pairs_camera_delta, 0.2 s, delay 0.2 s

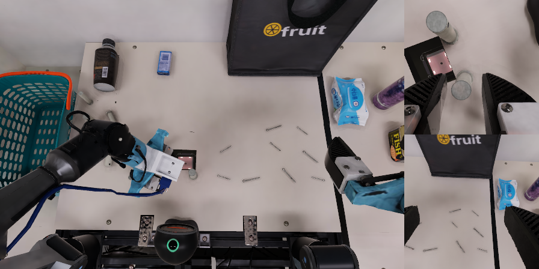R 263 17 368, 0 -55 83, 100 -4 -2, 96. L -94 101 640, 33 40 86, -38 89 -27, 38. Camera 691, -1 -29 -96

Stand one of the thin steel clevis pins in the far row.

R: position x=+0 y=+0 z=+0 | L: position x=-5 y=-7 z=-18 rotation rx=+0.2 ry=+0.0 rz=-0.1 grip=+1
